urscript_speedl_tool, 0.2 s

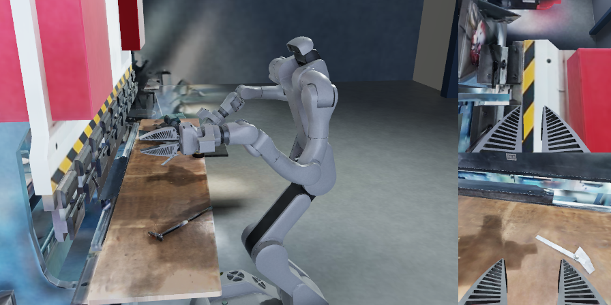R -212 747 2133, -72 67 -21, -28 0 96, 86. L -258 438 1274, -93 0 -36, 0 -100 0, 30. Base. Camera 838, 0 34 94, 100 0 0

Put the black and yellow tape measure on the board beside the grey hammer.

speedl(in_tool([-0.043, 0.076, -0.069, 0.01, 0.02, -0.01]), a=5) # right
rq_move(68) # right
speedl(in_tool([0.000, 0.000, 0.000, 0.00, 0.00, 0.00]), a=5) # left
rq_move(187) # left
set_base([0.000, 0.000, 0.00])
